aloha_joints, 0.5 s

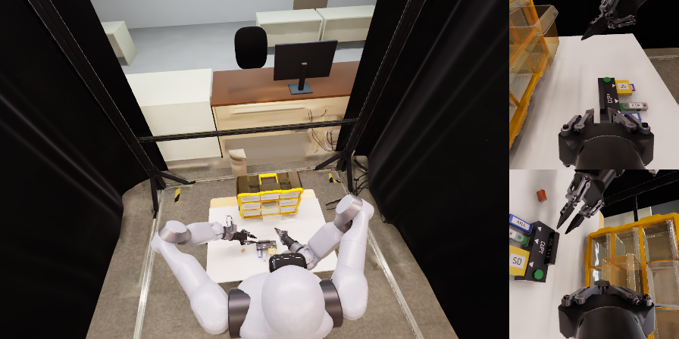R joints 32 63 -127 121 49 -27 62, 443 -63 153, 79 40 -46, 48 5 88, 0. L joints -26 -51 114 -84 -63 -22 25, 416 60 67, -2 -76 -64, -100 2 0, 27. Camera -80 74 1383, 63 -3 -78, -9 -100 -3
[-0.459, -0.889, 1.986, -1.461, -1.103, -0.392, 0.431, 0.30, 0.559, 1.102, -2.212, 2.112, 0.852, -0.479, 1.089, 0.00]

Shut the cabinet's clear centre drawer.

[-0.459, -0.889, 1.986, -1.461, -1.103, -0.392, 0.431, 0.30, 0.588, 1.173, -2.322, 2.037, 0.742, -0.487, 1.178, 0.00]
